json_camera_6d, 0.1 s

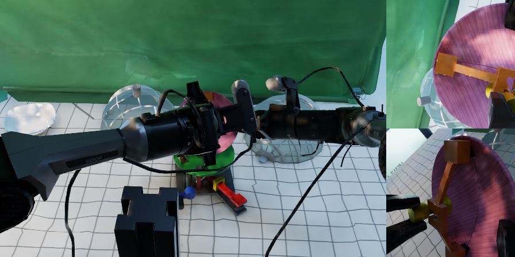R 86 -10 852, -86 -1 51, 51 -1 86, 3. L 20 -11 798, 7 -6 100, 23 97 4, 14. Camera 718, 0 -77 -64
{"right": {"position": [0.086, -0.010, 0.852], "rotation": [0.005, -1.000, -0.017, 0.510, -0.012, 0.860], "gripper": 0.003}, "left": {"position": [0.020, -0.011, 0.798], "rotation": [0.971, -0.223, -0.080, 0.227, 0.973, 0.040], "gripper": 0.014}}

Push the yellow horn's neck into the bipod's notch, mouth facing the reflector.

{"right": {"position": [0.084, -0.009, 0.851], "rotation": [-0.001, -1.000, -0.017, 0.504, -0.016, 0.864], "gripper": 0.000}, "left": {"position": [0.027, -0.009, 0.797], "rotation": [0.970, -0.223, -0.101, 0.228, 0.973, 0.035], "gripper": 0.000}}
